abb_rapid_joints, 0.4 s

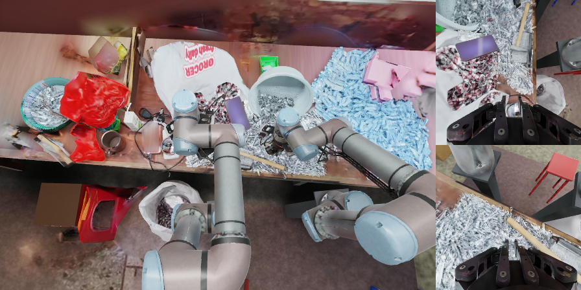R joints 109 -91 132 -118 -90 2, 268 -14 54, -19 -6 -98, -30 95 0, 15. L joints 86 -107 125 -108 -90 -83, 356 357 183, 0 1 -100, -98 18 0, 30. Camera 10 283 1208, 27 -2 -96, -9 -100 0
T_ROB_R: MoveAbsJ [108.8,-91.4,132.0,-118.3,-89.6,2.3], vmax, fine, tool0;
T_ROB_R: g_MoveTo 15.1;
T_ROB_L: MoveAbsJ [85.8,-107.1,125.4,-108.1,-90.2,-83.0], vmax, fine, tool0;
T_ROB_L: g_MoveTo 30.2;

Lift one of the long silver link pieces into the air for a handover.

T_ROB_L: MoveAbsJ [75.9,-111.0,122.3,-101.2,-90.4,-102.4], vmax, fine, tool0;
T_ROB_L: g_MoveTo 30.7;
